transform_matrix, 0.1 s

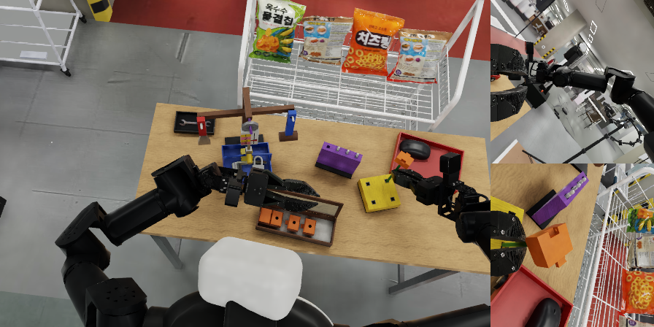R 532 -417 95, 59 49 -64, 48 -85 -22, 7. L 340 -134 334, -12 -99 -5, -79 12 -60, 20. Camera -8 16 1328, 39 2 -92, 9 -100 2
right matrix: 0.652 0.475 0.591 0.532 0.177 -0.853 0.491 -0.417 0.738 -0.216 -0.640 0.095; gripper: 0.007
left matrix: -0.605 -0.788 -0.115 0.340 0.031 0.121 -0.992 -0.134 0.796 -0.603 -0.049 0.334; gripper: 0.020

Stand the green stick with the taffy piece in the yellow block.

right matrix: 0.650 0.478 0.591 0.532 0.176 -0.851 0.495 -0.416 0.739 -0.218 -0.637 0.092; gripper: 0.000
left matrix: -0.604 -0.788 -0.115 0.340 0.030 0.122 -0.992 -0.134 0.796 -0.603 -0.050 0.334; gripper: 0.022
